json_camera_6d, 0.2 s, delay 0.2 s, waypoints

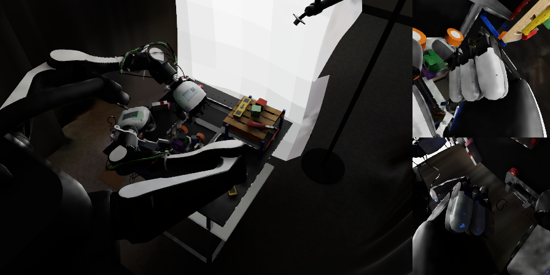R -220 -7 1071, -33 26 91, -7 95 -30, 84, tips 32 125 72, 34 16 80, 23 74 6, 39 72 -7, 54 70 -19. L -71 -61 1147, -28 87 40, 82 44 -36, 13, tips 36 -93 72, 35 -53 74, 19 -74 13, 34 -73 -1, 49 -73 -14. Camera 899, 0 -64 -77
{"right": {"position": [-0.220, -0.007, 1.071], "rotation": [0.940, 0.167, 0.297, -0.073, 0.950, -0.304], "gripper": 0.084, "thumb": [0.032, 0.125, 0.072], "index": [0.034, 0.016, 0.080], "middle": [0.023, 0.074, 0.006], "ring": [0.039, 0.072, -0.007], "little": [0.054, 0.070, -0.019]}, "left": {"position": [-0.071, -0.061, 1.147], "rotation": [0.493, -0.231, 0.839, 0.824, 0.435, -0.364], "gripper": 0.013, "thumb": [0.036, -0.093, 0.072], "index": [0.035, -0.053, 0.074], "middle": [0.019, -0.074, 0.013], "ring": [0.034, -0.073, -0.001], "little": [0.049, -0.073, -0.014]}}

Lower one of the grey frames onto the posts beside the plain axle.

{"right": {"position": [-0.244, -0.010, 1.077], "rotation": [0.821, 0.432, 0.373, -0.279, 0.874, -0.398], "gripper": 0.092, "thumb": [0.032, 0.126, 0.072], "index": [0.034, 0.015, 0.080], "middle": [0.023, 0.074, 0.006], "ring": [0.039, 0.072, -0.007], "little": [0.054, 0.070, -0.019]}, "left": {"position": [-0.069, -0.071, 1.152], "rotation": [0.485, -0.260, 0.835, 0.835, 0.422, -0.353], "gripper": 0.010, "thumb": [0.036, -0.094, 0.072], "index": [0.035, -0.053, 0.074], "middle": [0.019, -0.074, 0.013], "ring": [0.034, -0.073, -0.001], "little": [0.048, -0.073, -0.014]}}
